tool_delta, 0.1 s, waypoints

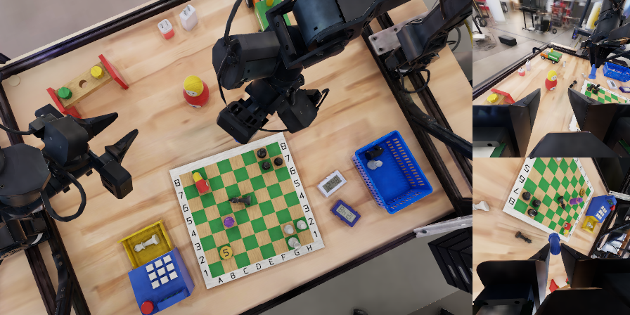R 21 546 127, -30 88 -38, -56 -48 -67, 16. L -198 513 111, 59 47 66, 77 -10 -63, 45. Camera 704, 0 99 11, 100 0 0

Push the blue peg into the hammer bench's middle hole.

R471515496473499523485 L499514496491528480501
